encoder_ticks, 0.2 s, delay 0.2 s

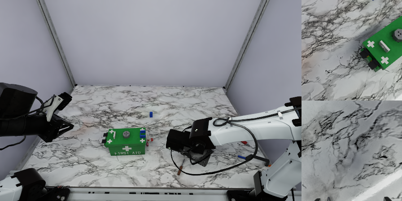R joints 69 93 56 -58 27 103, 161 -197 63, 40 -23 -89, -53 -85 -2, 57. L joints -35 37 54 -62 -1 -2, 163 286 236, 59 -39 -71, -54 -84 0, 18. Camera -175 -1 643, 76 0 -65, 1 -100 1
2839,3111,2688,1390,2352,3216,57,1650,2473,2658,1343,2037,2027,18

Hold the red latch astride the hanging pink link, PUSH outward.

2771,3068,2566,1450,2529,3172,56,1650,2473,2658,1343,2037,2027,19
